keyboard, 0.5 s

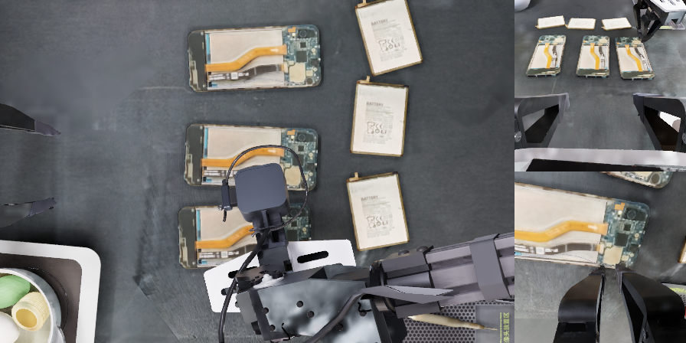R 18 840 -87, 4 99 9, 97 -6 22, 9. L -229 754 20, 87 50 0, 0 1 -100, 63. Camera 865, -2 100 2, 100 2 0

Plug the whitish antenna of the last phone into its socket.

R> a1 r1 x1
